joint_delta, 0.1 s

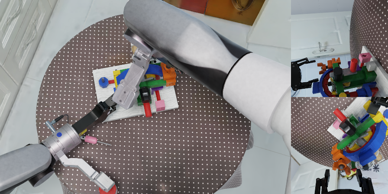R joints 113 3 -127 -65 23 -5 71, 507 -31 203, 16 -14 -98, 52 85 -4, 58. L joints -35 58 81 -102 41 10 22, 434 80 122, 70 -70 -13, -4 15 -99, 16. Camera 123 -6 1075, 32 2 -95, 6 -100 0

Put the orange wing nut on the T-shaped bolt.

R516539498463405298433501 L500500500500500500500484
